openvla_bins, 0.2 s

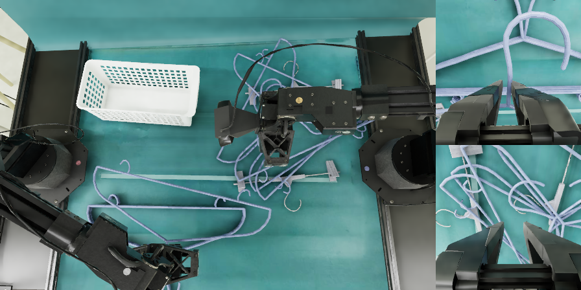R 116 -15 660, 2 23 97, -4 -97 23, 16. L -112 239 617, 0 24 97, -100 -1 0, 4. Camera 799, -1 -26 -97

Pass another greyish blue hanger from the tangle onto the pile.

143 139 137 129 124 109 77 121 144 137 127 124 110 0
